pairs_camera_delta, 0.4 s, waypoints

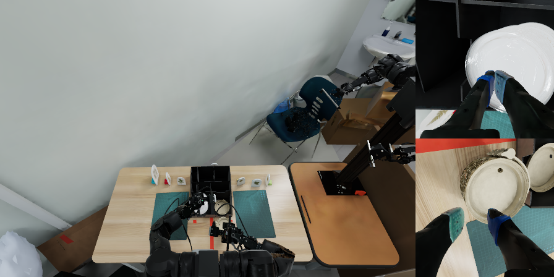R 93 497 1059, -12 37 92, 11 -92 38, 23. L -46 357 1190, 9 20 98, 9 97 -20, 0. Camera 1241, -2 -65 -76

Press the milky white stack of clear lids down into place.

R: position x=+0 y=+0 z=+0 rotation rx=+0.1 ry=-0.1 rz=-0.1 grip=+1 | L: position x=-1 y=+8 z=-2 rotation rx=-0.5 ry=-0.3 rz=+0.2
